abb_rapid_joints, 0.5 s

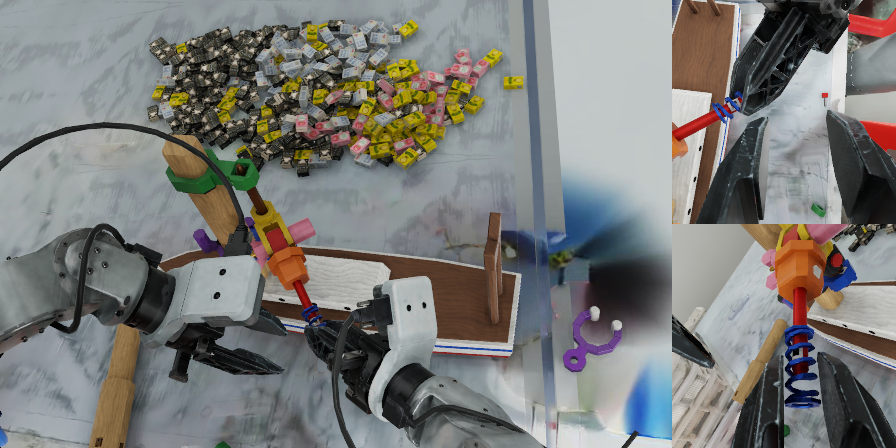R joints -16 -41 53 1 77 -7 18, 258 -24 149, 57 79 -21, 49 -54 -69, 17. L joints -48 48 -44 -34 -28 63 -45, 219 3 192, 2 -63 -78, -100 -1 -1, 29. Camera 0 -198 717, 53 25 -81, 14 -97 -21
T_ROB_R: MoveAbsJ [-16.0,-41.4,53.2,0.7,77.4,-7.4,17.8], vmax, fine, tool0;
T_ROB_R: g_MoveTo 16.7;
T_ROB_L: MoveAbsJ [-48.4,47.6,-44.5,-33.7,-28.1,62.8,-44.7], vmax, fine, tool0;
T_ROB_L: g_MoveTo 29.0;

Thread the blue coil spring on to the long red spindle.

T_ROB_R: MoveAbsJ [-18.3,-39.9,52.8,2.4,78.3,-6.3,17.1], vmax, fine, tool0;
T_ROB_R: g_MoveTo 0.0;
T_ROB_L: g_MoveTo 29.9;
